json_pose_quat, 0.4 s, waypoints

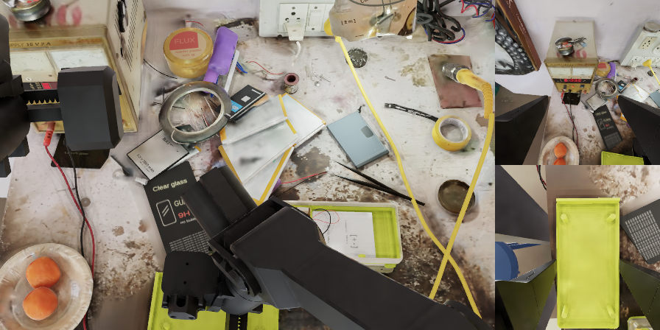R 229 54 17, 0 32 -95, 100 -4 -1, 74. L 347 216 290, 76 8 -65, 9 -100 -1, 86. Camera 65 12 683, 48 1 -88, 2 -100 0
{"right": {"position": [0.229, 0.054, 0.017], "rotation": [0.116, -0.714, -0.681, -0.114], "gripper": 0.074}, "left": {"position": [0.347, 0.216, 0.290], "rotation": [0.024, -0.906, -0.041, -0.420], "gripper": 0.086}}

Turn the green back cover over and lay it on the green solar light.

{"right": {"position": [0.229, 0.053, 0.028], "rotation": [0.116, -0.716, -0.679, -0.113], "gripper": 0.067}, "left": {"rotation": [0.024, -0.906, -0.040, -0.420]}}
